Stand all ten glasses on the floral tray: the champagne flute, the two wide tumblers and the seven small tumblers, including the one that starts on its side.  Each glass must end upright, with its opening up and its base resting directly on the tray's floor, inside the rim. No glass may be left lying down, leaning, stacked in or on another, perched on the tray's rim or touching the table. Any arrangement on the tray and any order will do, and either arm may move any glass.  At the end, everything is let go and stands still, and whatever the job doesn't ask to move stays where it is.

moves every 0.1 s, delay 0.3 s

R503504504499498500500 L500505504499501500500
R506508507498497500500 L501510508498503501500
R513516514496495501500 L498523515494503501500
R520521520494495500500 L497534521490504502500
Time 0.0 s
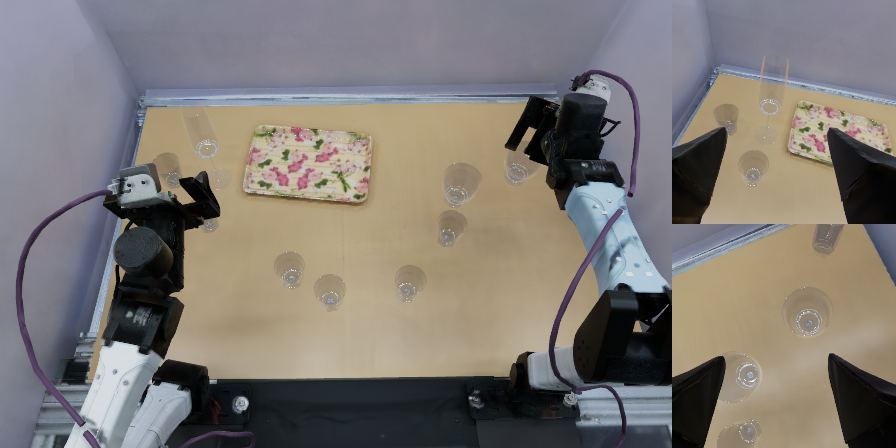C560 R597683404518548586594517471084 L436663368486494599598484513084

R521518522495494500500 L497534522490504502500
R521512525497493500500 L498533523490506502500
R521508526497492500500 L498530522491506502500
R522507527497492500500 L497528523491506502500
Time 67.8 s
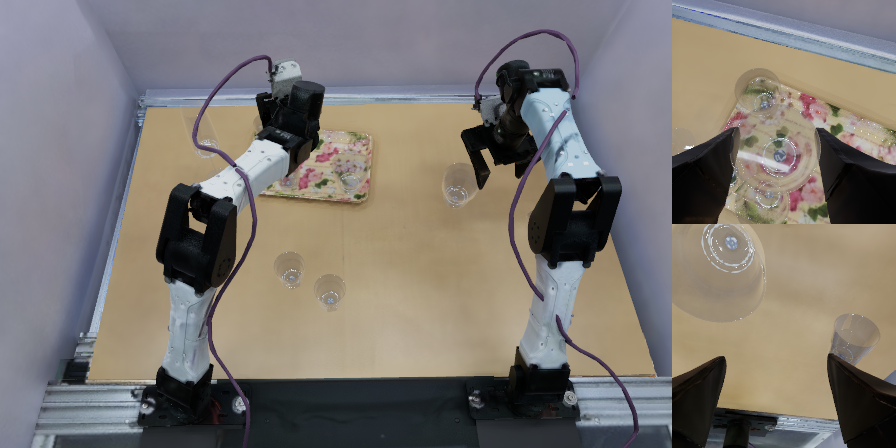C560 R586712399498599511596499530082 L472701437468539587594503533062

R541510481486502498500 L499490521505494499490
R536509481487501498500 L498490518506494499490
R532509481488501499500 L496491515505494499490
R525508482489500499500 L495490513506494499490
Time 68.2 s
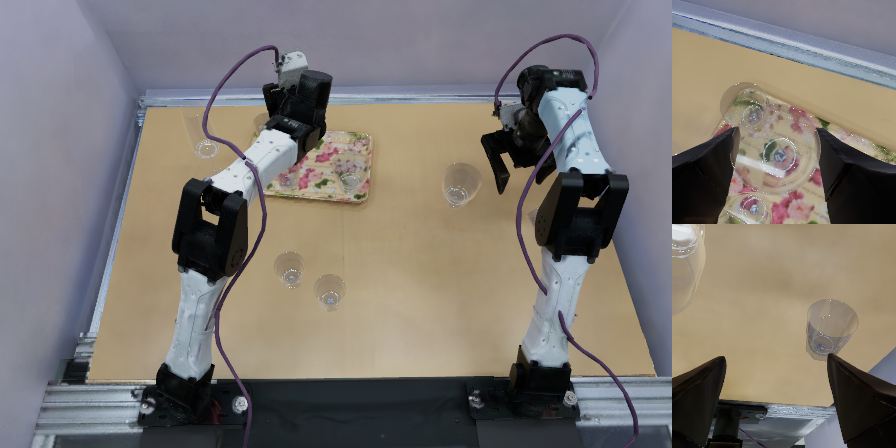C560 R598715398501600503597498526082 L475702443467539586594502535062

R521508484490500500500 L496487515507494498490
R521508484490501500500 L495487514507494498490
R519507484491501500500 L494487512506494498490
R517504485491500500500 L494487510506495498490
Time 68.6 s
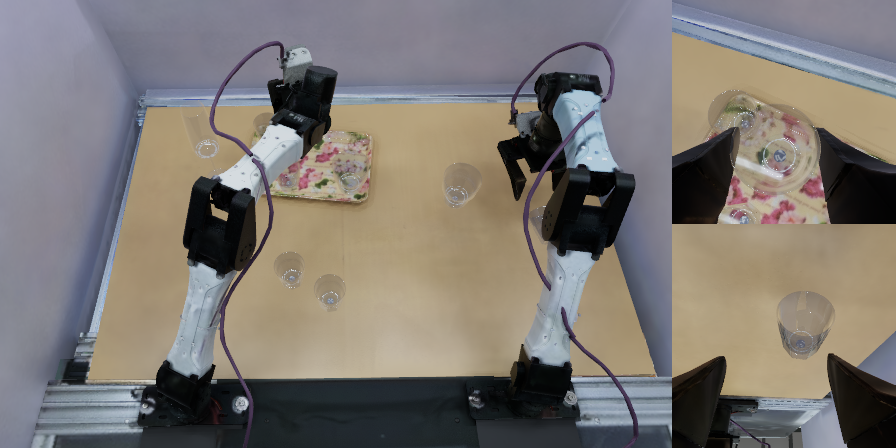C560 R607719396503600497597498523082 L476703446466539586593503536062

R512501485492499500500 L493487508506495498490
R508502486492499501500 L492489507506495498490
R506504485492500501500 L492491508506495498490
R506506485492500501500 L493492508506494498490
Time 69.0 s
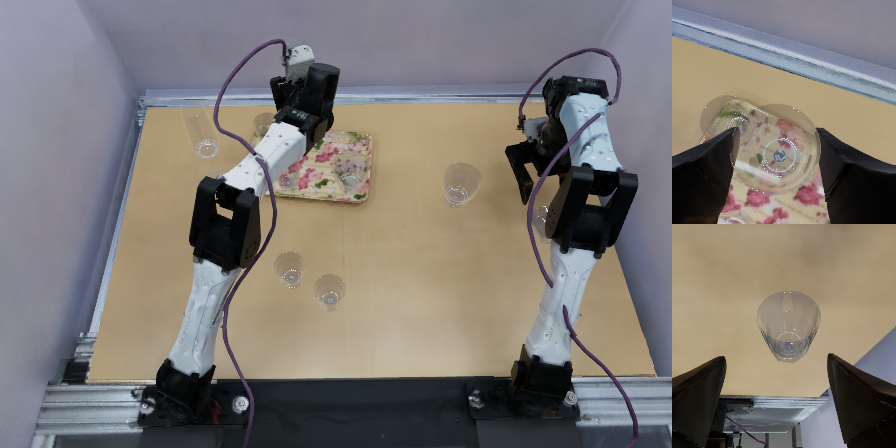C560 R612722395504600494598497521082 L477704449466538586593502537062

R507508484491500501500 L493493508506494498490
R506507484491500501500 L493490508507494498490
R505506485492500501500 L493488507507495498490
R505503485492500501500 L493485506507495498490
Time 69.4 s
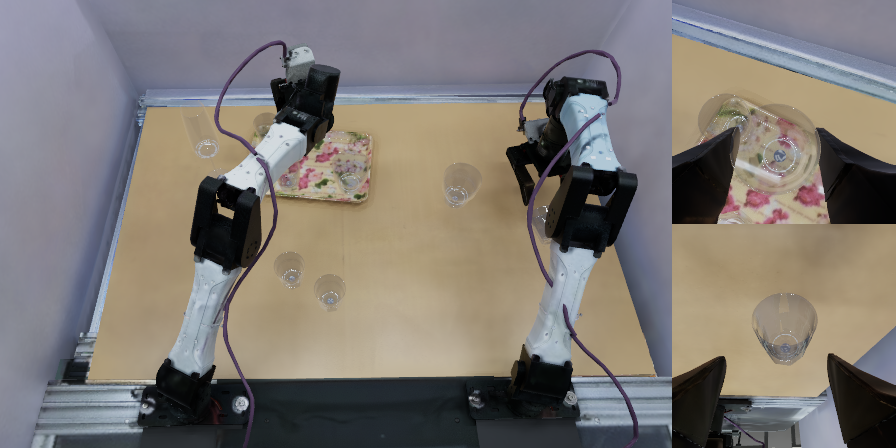C560 R612723395504600492598497521082 L477705449465539585593502537062

R504501486493500501500 L493484506507495498490
R504501486493500501500 L493484506507495498490
R504501486493500501500 L493485506507495498490
R504501487494500501500 L494485506507496498490
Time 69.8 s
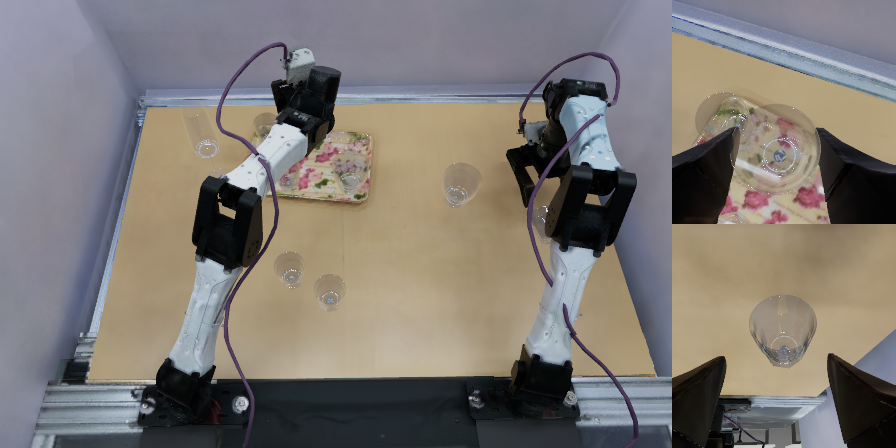C560 R613725395505599491598497521082 L477707449465539585593503537062

R502499489495499501500 L495486506506497498504
R500498493497499501500 L497488505505498499490
R499499496 L500491503503499499493
R498500498 L502494501502500499493
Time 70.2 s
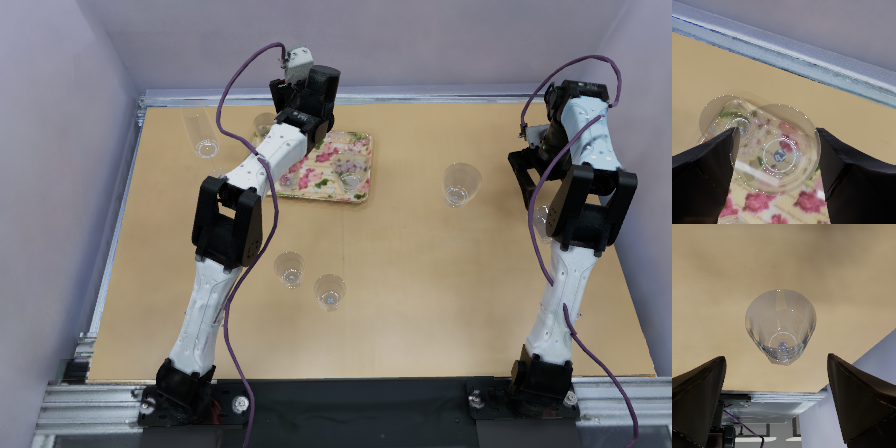C560 R614725393504599487598499520082 L476705450462537585592501540062

R499500500 L502499500500501500493
L502502499
L502502498
L502503498
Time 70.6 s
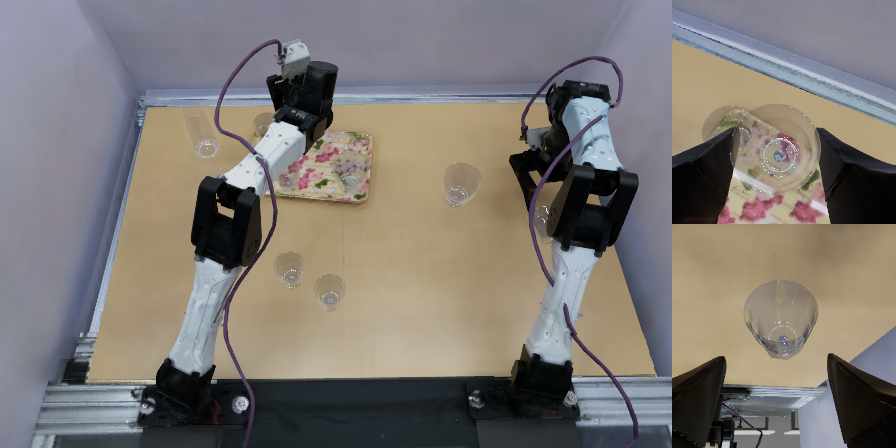C560 R614725391504599485598500521082 L475702451461534586591498542062

L502503499
L502502499
L501502499
L501502499
R499499502 L502503499
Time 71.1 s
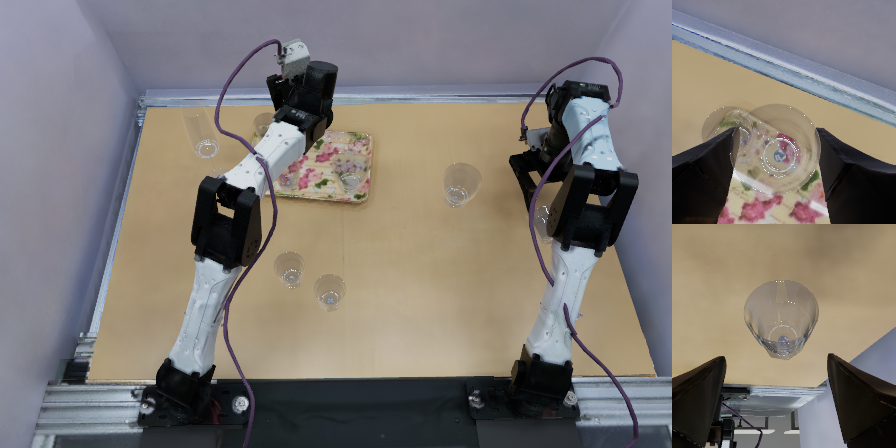C560 R614725391504599484598500521082 L475702451461534586591498542062

L502502499
R502507503502500500500 L504508498500501500490
R504514505503499499500 L507514497501501500490
R505523504503499499500 L507529497
R505525504504499499500 L504537498
R506519506504499499500 L505529500
R506512507505499499500 L505526501503500499490
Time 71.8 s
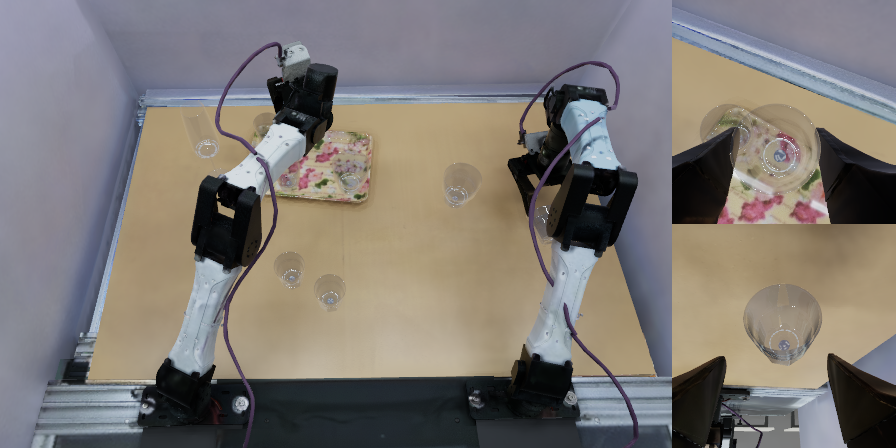C560 R614728390503598483598501522082 L475705451461535585591499542062

R506506509506500499500 L506524502
R505507506504500499500 L505528501
R504505504503500499500 L504531500
R504502505504500499500 L504525499
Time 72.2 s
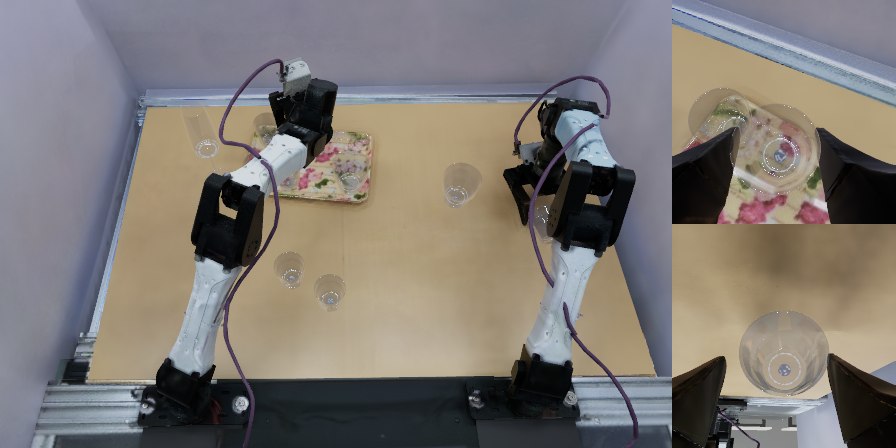C560 R614736390503598482597501523082 L474714450461534585591499542062

R504501504503500499500 L504521499500500501490
R504500504 L504517499
R504498504503500499500 L503518499
R504499504 L503521498
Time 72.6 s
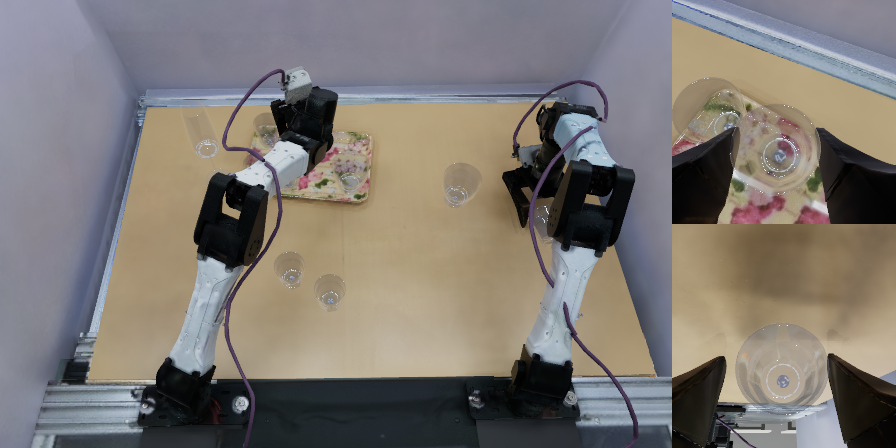C560 R614738390503598483597501523082 L475720450461534585591499542062

R504499503 L502521497
R504498503 L502519497
R504498503 L502518497
R504497503 L502515498
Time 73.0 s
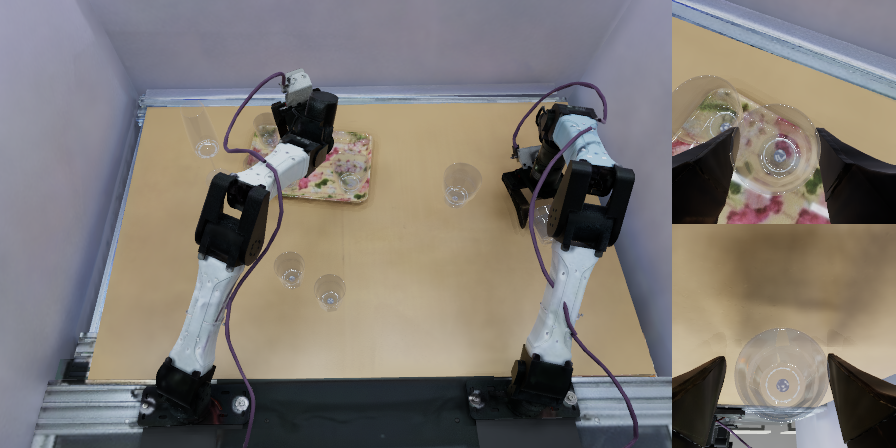C560 R614739390503599483597501523082 L475721451461533586591498542062

R504497503 L502515497
R503497502 L502514497
R503497502 L502513497
R501497501 L502513497
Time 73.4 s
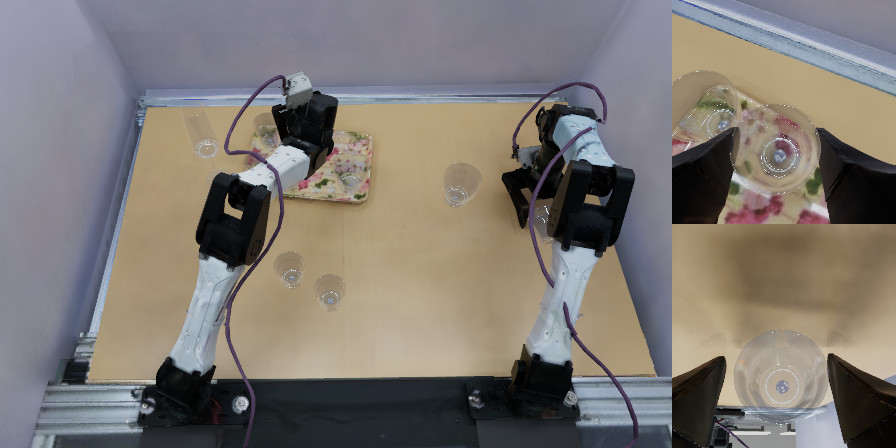C560 R615739390503599484597500523082 L475723451461533586591498542062

R501496501 L502513497
R500496501501500500472 L502512497
R500496501501500500472 L501508498
R500496501501500500479 L499504499
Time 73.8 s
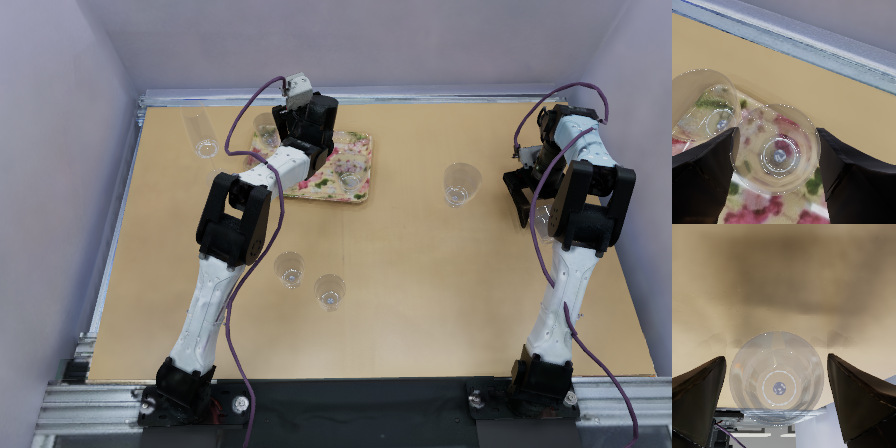C560 R615739390503599484597500523082 L475724451461533586591498542062

R500496501501500500493 L499504499
R500497500500500500493 L499504499498500501514
R500498500500500500493 L499503499498500501509
L499503499498500501508
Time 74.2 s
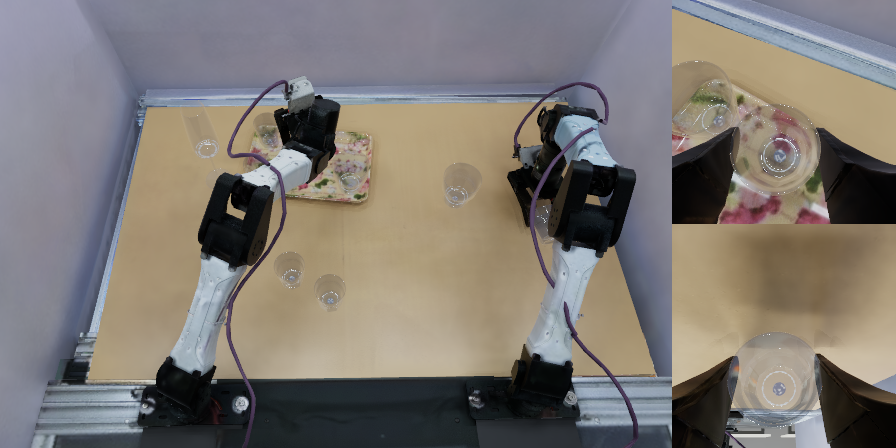C560 R615739390504599485597500523062 L476725450461533586591498542062

hold
L499498499
L499497500
L499497500
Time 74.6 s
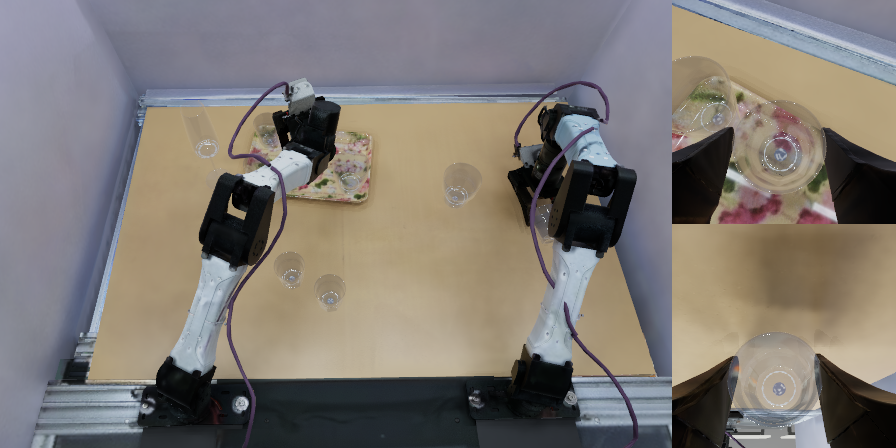C560 R615739391504599485597500523062 L476727450461533586591499542072

L500496501
L500495501
L500495501
L500494502
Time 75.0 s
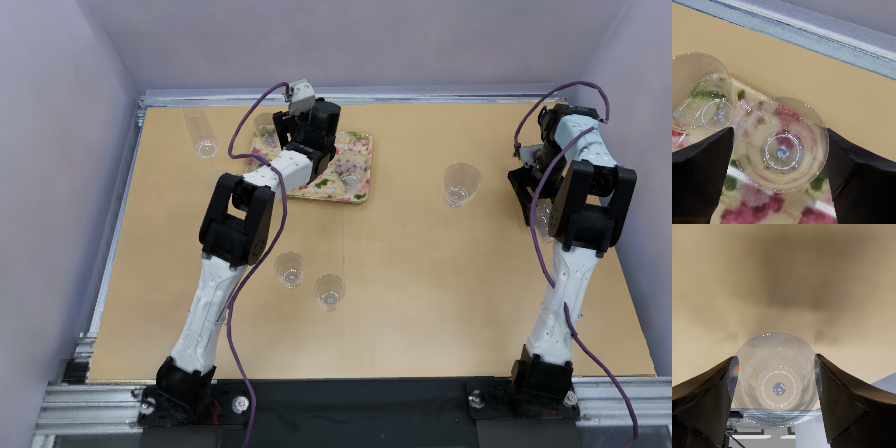C560 R615739391504599485597500523062 L475728450461534585591500542072

L500494502
L500494502
L500495502
L500495501
L501496501
